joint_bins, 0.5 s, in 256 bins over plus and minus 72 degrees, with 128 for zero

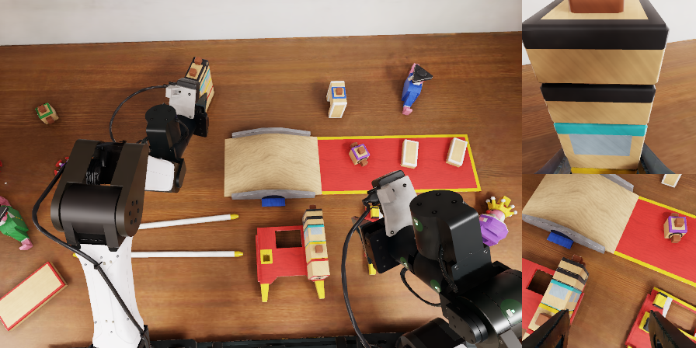R joints 23 42 42 -48 1 0, 216 -156 203, 60 25 -76, 39 -92 0, 50. L joints -7 132 60 57 9 3, 555 160 53, 92 -27 -28, -28 -96 0, 31. Camera 66 30 793, 36 -1 -93, -3 -100 0

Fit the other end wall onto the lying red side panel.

128 128 128 128 128 128 137 118 99 139 67 128 116 0
